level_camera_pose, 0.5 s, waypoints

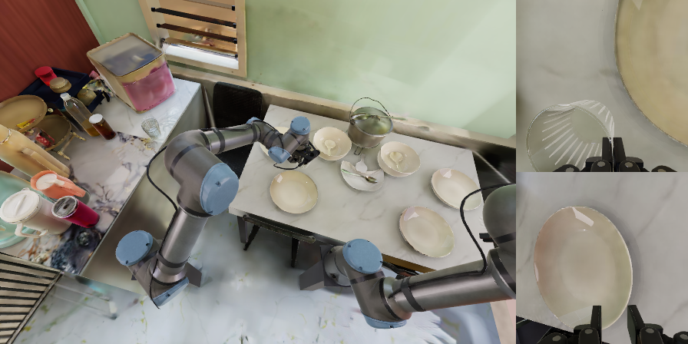R 915 869 248, -48 85 23, 79 53 -31, 25. L 231 934 645, 17 98 12, -80 21 -56, 4. Camera 1019, 2 85 52, 100 -3 0
R729717312452585523579553469025 L558734411517598512420521444004

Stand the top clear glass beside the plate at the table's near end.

L558734411517598512420521444025
